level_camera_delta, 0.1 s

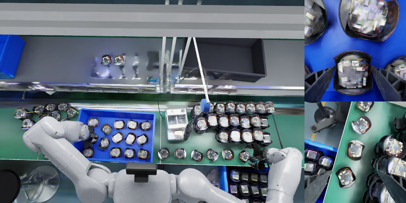R 534 1079 65, -25 96 11, -24 -17 96, 82. L -427 1230 184, 1 100 0, -6 0 -100, 65. Camera 1254, -1 94 35, 100 1 0

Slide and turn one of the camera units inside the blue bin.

R506512499500494497500 L503500515500500500485
